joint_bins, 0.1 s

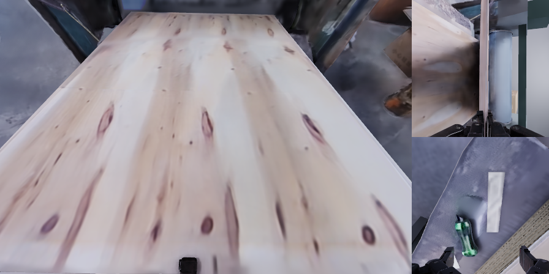R joints 42 -82 112 -126 -63 -75, 539 -542 165, 41 24 -88, -49 87 1, 87. L joints 0 -111 96 -74 -22 0, 379 8 562, 93 0 -38, 38 0 93, 6. Camera 466 -11 866, 34 -1 -94, 1 -100 1

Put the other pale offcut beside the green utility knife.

128 128 128 128 128 128 255 128 128 128 128 128 128 0
